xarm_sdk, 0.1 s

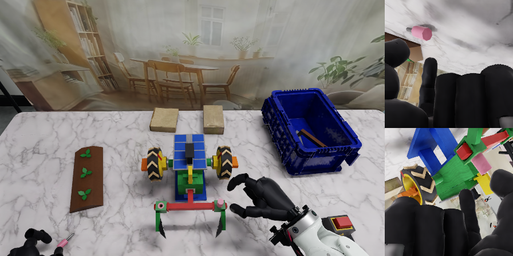R 362 -113 162, -4 97 -24, -100 -6 -8, 31, tips -18 -136 198, -7 -171 192, -30 -137 94, -13 -136 82, 2 -128 80. L 287 356 43, 64 -41 -65, 54 84 1, 29, tips -34 148 186, -23 175 182, -29 139 86, -18 136 76, 1 130 70. Camera 86 -10 715, 68 0 -73, -1 -100 0
right.set_servo_cartesian([362.4, -113.1, 161.8, -161.5, 75.6, -68.9])
right.set_gripper_position(293)
right.move_thumb(-18.4, -135.9, 198.2)
right.move_index(-6.6, -170.7, 192.2)
right.move_middle(-29.6, -137.4, 94.5)
right.move_ring(-13.3, -136.4, 82.4)
right.move_little(1.9, -128.4, 80.1)
left.set_servo_cartesian([287.0, 356.4, 42.9, 179.2, 49.3, 146.5])
left.set_gripper_position(258)
left.move_thumb(-34.0, 147.6, 186.1)
left.move_index(-22.9, 174.8, 181.7)
left.move_middle(-29.0, 138.9, 85.6)
left.move_ring(-17.9, 135.9, 75.7)
left.move_little(0.9, 130.2, 69.6)

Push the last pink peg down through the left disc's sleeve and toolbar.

right.set_servo_cartesian([362.3, -113.0, 161.9, -161.3, 75.5, -68.7])
right.set_gripper_position(327)
right.move_thumb(-17.6, -136.7, 197.7)
right.move_index(-6.5, -170.6, 192.1)
left.set_servo_cartesian([285.0, 361.7, 40.7, 179.8, 48.9, 148.3])
left.set_gripper_position(294)
left.move_thumb(-33.4, 148.1, 185.9)
left.move_index(-22.5, 174.2, 181.4)
